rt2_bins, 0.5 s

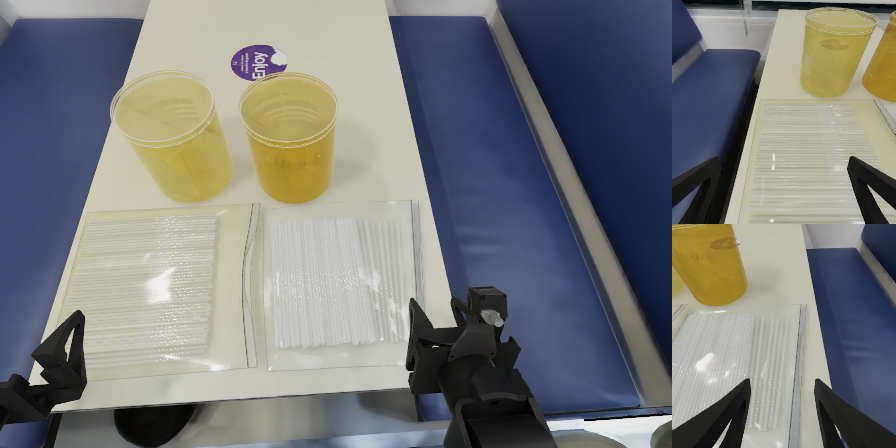R 444 -222 118, 87 3 -48, 1 -100 -4, 49. L 444 235 133, 93 1 -37, 2 -100 2, 99. Camera 325 -78 547, 49 -6 -87, -7 -100 4

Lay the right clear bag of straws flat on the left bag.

0 152 120 98 144 197 128 183 128 128 128 128 128 128 3
